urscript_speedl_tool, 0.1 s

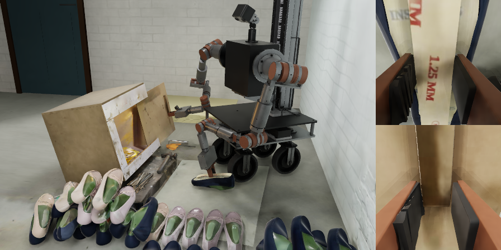R -125 760 2316, -92 25 30, 31 0 95, 21. L 138 917 1698, 26 96 -9, 44 -4 90, 29. Camera 1012, 0 34 94, 100 0 0

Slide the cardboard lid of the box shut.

speedl(in_tool([0.000, 0.000, 0.000, 0.00, 0.00, 0.00]), a=5) # right
rq_move(202) # right
speedl(in_tool([0.000, 0.000, 0.000, 0.00, 0.00, 0.00]), a=5) # left
rq_move(164) # left
